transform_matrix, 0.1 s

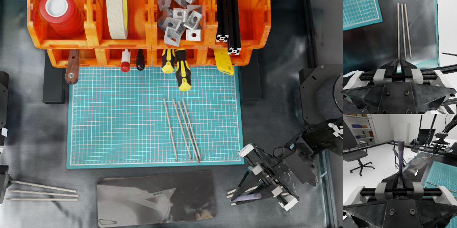R -224 -171 110, -59 79 -18, 80 60 0, 7. L -176 361 25, -5 -33 -94, -98 19 -1, 3. Camera -167 8 791, 19 -5 -98, -3 -100 5
right matrix: -0.105 0.801 -0.589 -0.224 0.142 0.599 0.788 -0.171 0.984 -0.001 -0.177 0.110; gripper: 0.007
left matrix: -0.180 -0.982 -0.053 -0.176 -0.925 0.187 -0.329 0.361 0.334 -0.010 -0.943 0.025; gripper: 0.003

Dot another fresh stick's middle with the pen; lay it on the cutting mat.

right gripper: 0.000
left matrix: -0.127 -0.991 -0.053 -0.184 -0.935 0.137 -0.326 0.331 0.330 0.008 -0.944 0.043; gripper: 0.000
